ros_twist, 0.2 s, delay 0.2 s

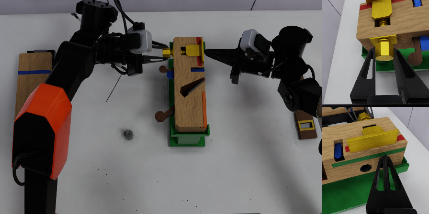R 452 -60 143, 30 94 -16, 95 -31 0, 0. L 449 45 149, 13 -89 -43, -97 -1 -25, 22. Camera 75 57 913, 30 0 -95, -2 -100 0

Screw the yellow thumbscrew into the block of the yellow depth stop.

right_twist: {linear: {x: 0.000, y: 0.000, z: 0.000}, angular: {x: 0.00, y: 0.00, z: 0.00}}
right_gripper: {position: 0.000}
left_twist: {linear: {x: 0.000, y: 0.000, z: 0.000}, angular: {x: -0.01, y: 0.02, z: 0.00}}
left_gripper: {position: 0.034}
